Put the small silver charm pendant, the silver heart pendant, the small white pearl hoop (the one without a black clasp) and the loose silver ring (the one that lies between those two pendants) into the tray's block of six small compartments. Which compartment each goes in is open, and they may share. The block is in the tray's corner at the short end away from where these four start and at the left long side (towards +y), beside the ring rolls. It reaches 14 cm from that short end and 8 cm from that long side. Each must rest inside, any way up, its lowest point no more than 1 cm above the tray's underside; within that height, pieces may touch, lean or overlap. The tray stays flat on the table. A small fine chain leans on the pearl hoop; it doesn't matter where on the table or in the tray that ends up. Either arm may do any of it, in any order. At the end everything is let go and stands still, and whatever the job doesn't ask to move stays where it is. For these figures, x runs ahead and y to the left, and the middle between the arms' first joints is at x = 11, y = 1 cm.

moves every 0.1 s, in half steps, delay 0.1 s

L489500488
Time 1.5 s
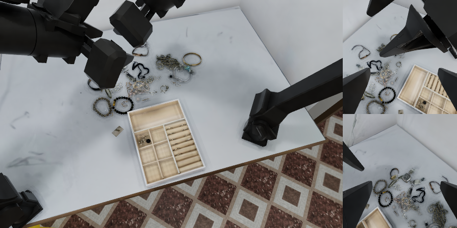C562 R477572345432567530539499592086 L474572325551567554572501431086

L477500475499500502500
R504512501501498498500 L452500448495500503500
R506522502500496497500 L433500430493500505500
R513548503503482487500 L418500411492502506500
R519570503507470477500 L410500405494502508500
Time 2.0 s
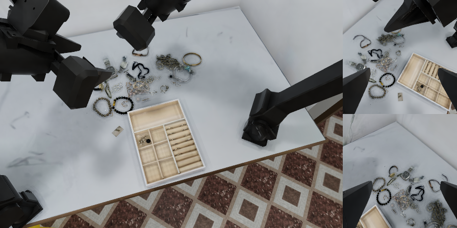C562 R478576345433569528537498593086 L464572313550570552572500431086

R527596505508452462500 L415498409495502506500
R530608508511440454500 L421500417493500505500
R536620507513430445500 L443500441495500503500
R537626506514424441500 L463498460
R536622507514424441500 L483498480
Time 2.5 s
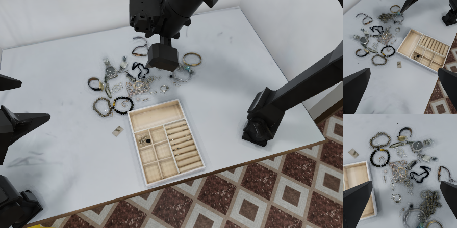C562 R487604347459591504478486597086 L444571293548573548572499430086

R535616509514424444500 L495500493
R529598509512436452460
R525582508511444457460
R516556506508462470464
R512536505504474480486
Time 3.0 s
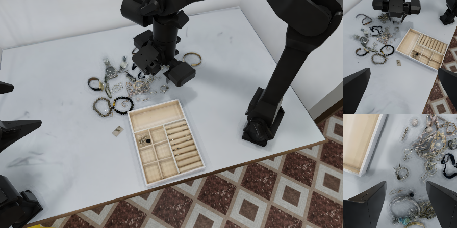C562 R494627349498600500428498569029 L444571292549573548571499430086

R506516502502488491507
R502504501
hold
hold
hold
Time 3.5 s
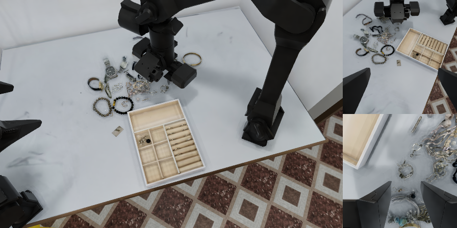C562 R495629349501600500425501566036 L444571292549573548571499430086

R497504500
R496510499
R494522498
R494532498
R497536500
R499536502
R500530500
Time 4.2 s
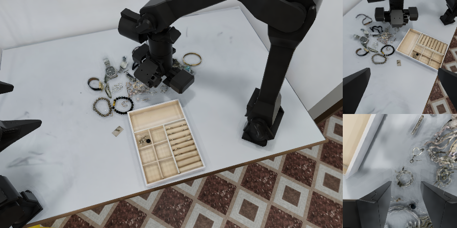C562 R494636349501600500425500566036 L444571292549573548571499430086

R500524500
R500514500
R501508498
R501504498500500500482
R500502500500500500482
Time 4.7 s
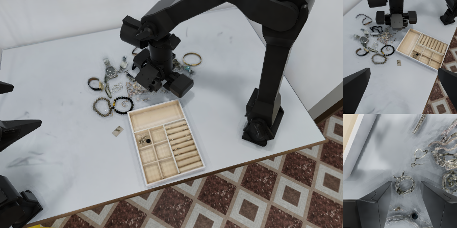C562 R494639349501600501425500566031 L444571292549573548571499430086

R503498500500502500491
R500496503
hold
hold
R500488500500500500506
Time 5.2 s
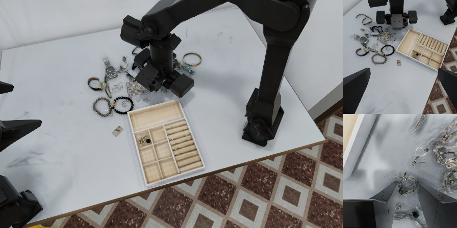C562 R494639349501600501425500567022 L444571292549573548571499430086

R500478500
R498460499
R498448499
R500454500
R500466500
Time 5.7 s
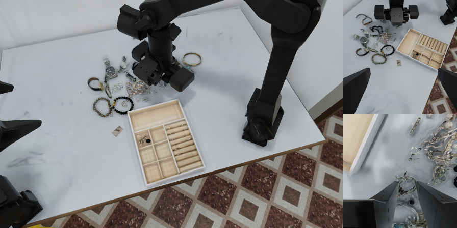C562 R494631348501600501425500566022 L444571292549573548571499430086

R499482502
R499494502
hold
hold
R501500480500498500500
R501500459
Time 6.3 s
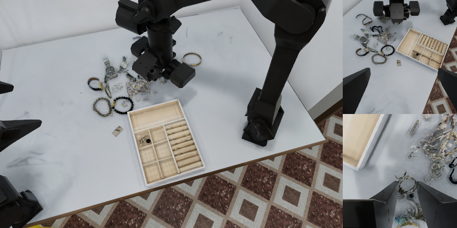C562 R494628348501600501425500566022 L444571292549573548571499430086

R500504416497496500500
R501504385497496500500
R500506355499494502500
R499506344500494500500
R501506351500494500500
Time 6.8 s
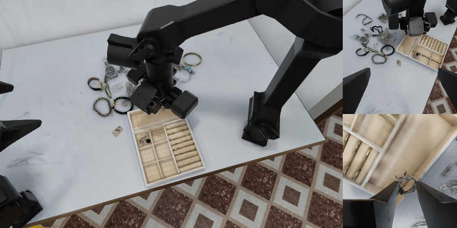C562 R494629318501600501422500562022 L444571292549573548571499430086

R501504364499494502500
R501502403
R499502436
R499500473
R499500492
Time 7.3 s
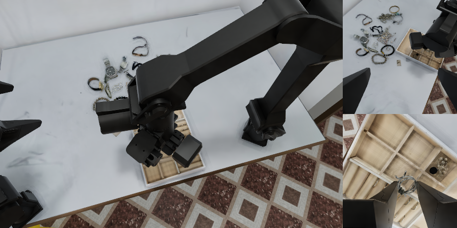C562 R494629296500600501420500560022 L444571292549573548571499430086

hold
hold
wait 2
R500500497500496500500
R503500497
R503504497500496500500
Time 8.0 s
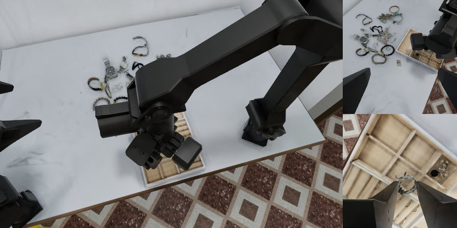C562 R494629296500600501419499559022 L444571292549573548571499430086

R503512497
R503520497
R501524498
R503526500
R500522500
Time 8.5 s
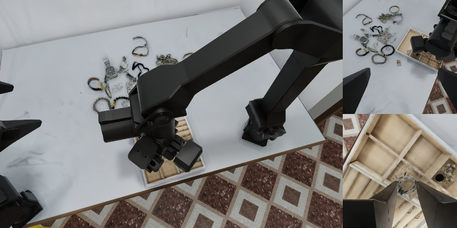C562 R494634296500600501419499558022 L444571292549573548571499430086

R501514498500498500514
R503508500500498500507
R503506500
R500502500500500500495
R500500500500500497504
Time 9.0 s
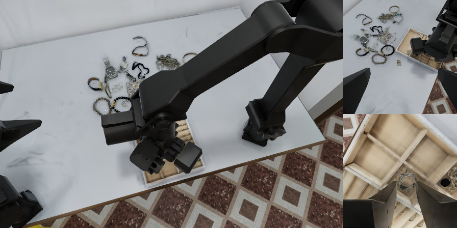C562 R494636296500600501418499558029 L444571292549573548571499430086

hold
hold
hold
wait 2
R500494500
R501486498
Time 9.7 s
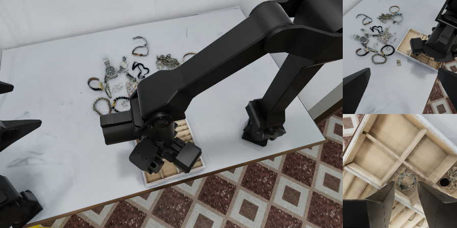C562 R494635296501600501419500558028 L444571292549573548571499430086

R500474500
R498466499
R494470519500508503500
R493478539500514500500
R487490581500530500500
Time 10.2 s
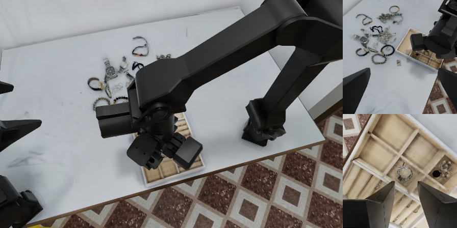C562 R493629299500600501422500562028 L444571292549573548571499430086

R480496609500542500500
R477502635500554500500
R475506647500558500500
R479510642500556500500
R478512631500550500500
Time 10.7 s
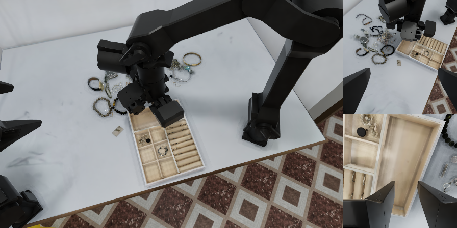C562 R488630331501600500455500589028 L444571292549573548571499430086

R482510592500536500500
R488508563500524500500
R495504525500510500500
R499502510
hold
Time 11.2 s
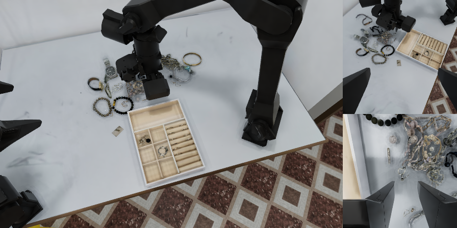C562 R486632345501600501472500596028 L444571292549573548571499430086

hold
hold
R501506498500498500500
R503514497500496500500
R504524498500494500500
R503530500500492500500
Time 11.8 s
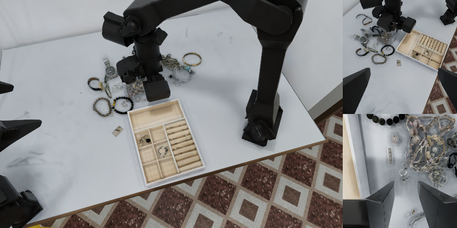C562 R486634345501600501471500596028 L444571292549573548571499430086

R501532498
R500528500
R500518500
R500510500
R500504500500500500480
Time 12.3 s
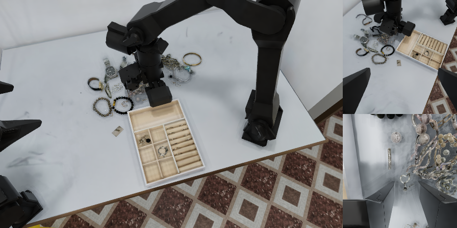C562 R486639345501600501468499595028 L444571292549573548571499430086

R500502500500500500480
R499502502500500500491
R502502501498500499495
R500502500500500500495
R501502498500500500495
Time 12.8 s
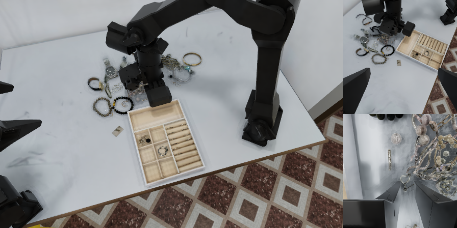C562 R486639344500600500468500595014 L444571292549573548571499430086

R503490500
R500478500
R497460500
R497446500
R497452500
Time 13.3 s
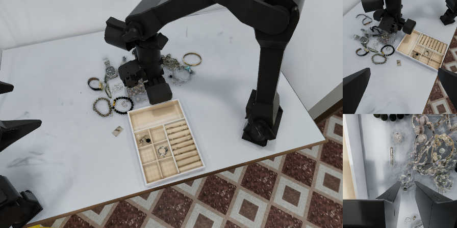C562 R487635344501600500468500595010 L444571292549573548571499430086

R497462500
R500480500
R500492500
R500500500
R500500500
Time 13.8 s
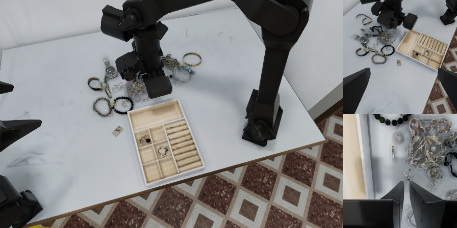C562 R487629344501600500468500595007 L444571292549573548571499430086

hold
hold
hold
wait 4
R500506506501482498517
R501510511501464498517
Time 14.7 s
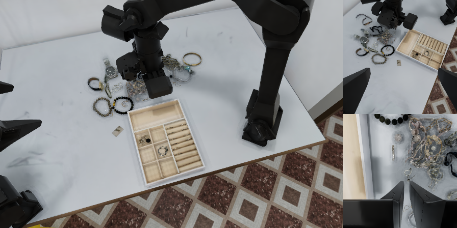C562 R487629345501600500465500594015 L444571292549573548571499430086

R501522514500454500508
R501530514500454500500
R502536507501474498500
R502536501500492500500
R500530500
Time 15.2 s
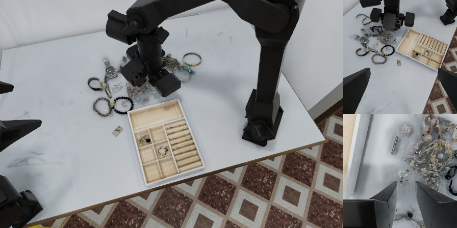C562 R487636347501600500440500580022 L444571292549573548571499430086

R500524500
R500514500
R500508497
R500504497500498500486
R501502498500500500486
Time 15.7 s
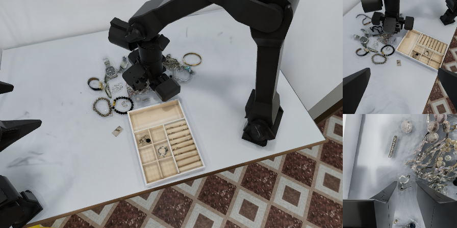C562 R487639347500600501440500580014 L444571292549573548571499430086

R500500500500500500495
hold
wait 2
R500488500500500500504
R500478500
R500460500
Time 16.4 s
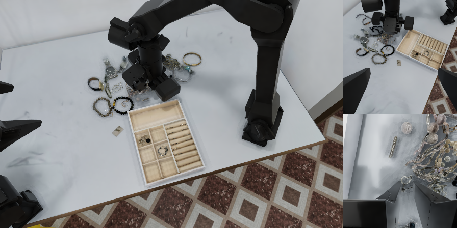C562 R487638347500600501440500580013 L444571292549573548571499430086

R500448500
R500454500
R500464500
R500482500
R499492502
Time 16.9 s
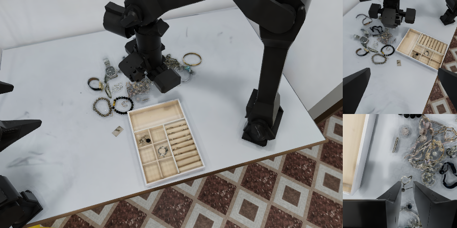C562 R487628347501600500440500580013 L444571292549573548571499430086

hold
hold
R502500476500504500500
R505500451500510500500
R511504404498520499500
R515504371497526500500
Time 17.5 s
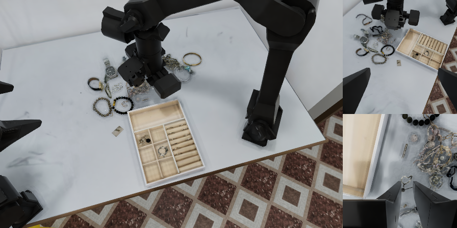C562 R488628338501600501445500584013 L444571292549573548571499430086

R517504354497530500500
R515504355497530500500
R513502390498522499500
R510502424500516500500
R504500467500508500500
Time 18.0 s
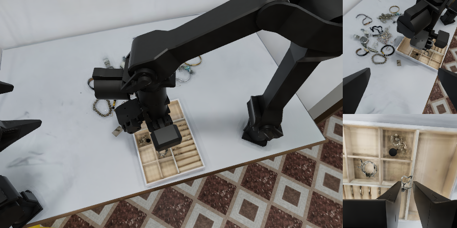C562 R491629309501600501463500593013 L444571292549573548571499430086

R503502490
hold
hold
hold
hold
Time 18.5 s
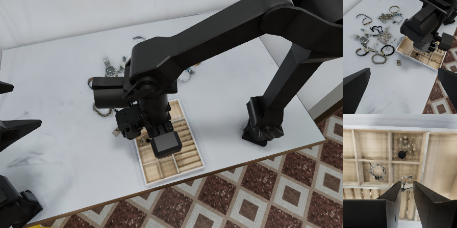C562 R491629307501600501466500594013 L444571292549573548571499430086

R500506500
R499514502
R500526500
R500536500
R500536500
R500530500
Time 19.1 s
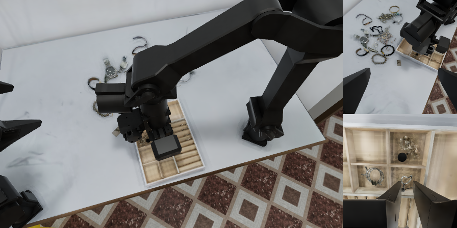C562 R491635307501600501466500594013 L444571292549573548571499430086

R502520501500500500514
R503512500500500500507
R501504498
hold
hold
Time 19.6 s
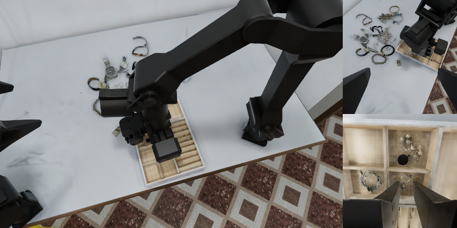C562 R491638307501600501465500594017 L444571292549573548571499430086

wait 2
R500490500
R499482502
R499468502
R500456500
R507460516500510500500
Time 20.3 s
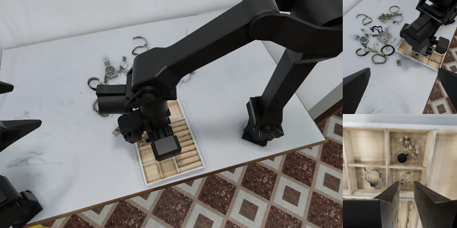C562 R491632307501600501466500594017 L444571292549573548571499430086

R510472535500520500500
R520486572499542502500
R529494598499558502500
R537504623500572500500
R540508632500576500500
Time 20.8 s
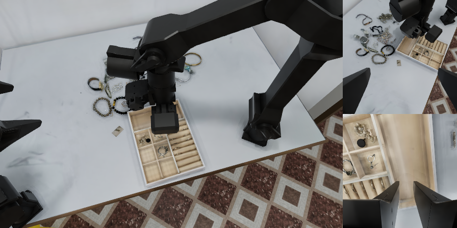C562 R497628326501600500503500600017 L444571292549573548571499430086

R540512629500574500500
R535514616500568500500
R525512582500548500500
R517510557500534500500
R506506524500514500500
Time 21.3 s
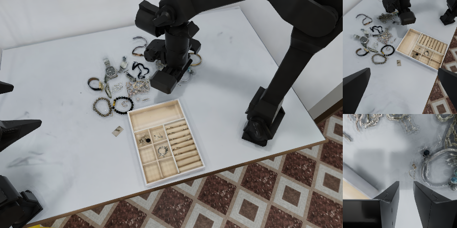C562 R504631349501600500549499587017 L444571292549573548571499430086

R501502508
hold
hold
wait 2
R501508498500498500500
R501514498500496500500
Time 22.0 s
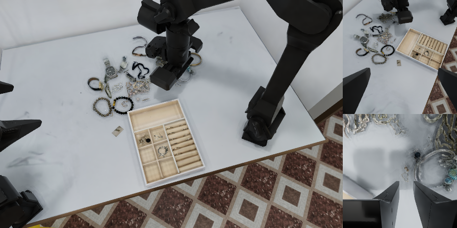C562 R504632351501600501553499585017 L444571292549573548571499430086

R501524498498494499500
R501532498498494499500
R501532498
R501528498
R501518498
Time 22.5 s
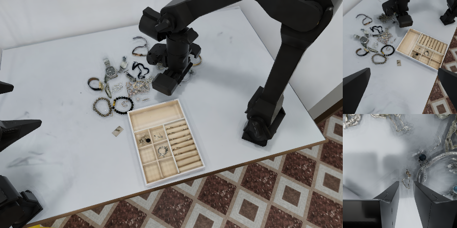C562 R505638351502600500550499587017 L444571292549573548571499430086

R501510498
R502504501500500500490
R503504500500500500490
R500502497
R503498505
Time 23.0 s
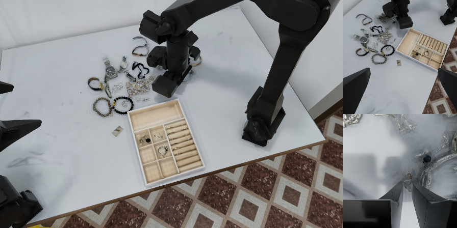C562 R504639351501600499549500587009 L444571292549573548571499430086

R504498501
R503498503
R502488501
R500476500
R500460500
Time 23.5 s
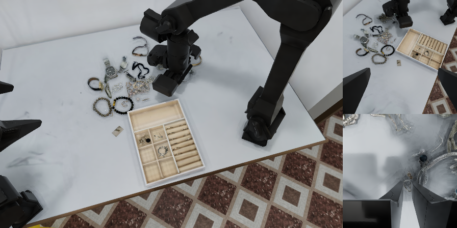C562 R504637351501600500550499587009 L444571292549573548571499430086

R500448500
R500454500
R500464500
R500482500
R500494500
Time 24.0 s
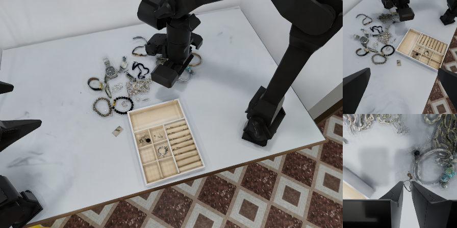C562 R505628351501600500550500587009 L444571292549573548571499430086

hold
hold
R496500483500504500500
R492500467500508500500
R479502429499516502500
R470502403499520502500
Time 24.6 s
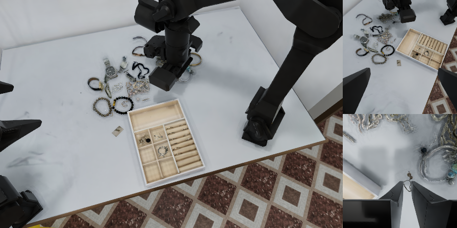C562 R503628346501600500552499585009 L444571292549573548571499430086

R460504371497526500500
R456502357497532500500
R454504348497532500500
R453502349499532502500
R455502367499530502500
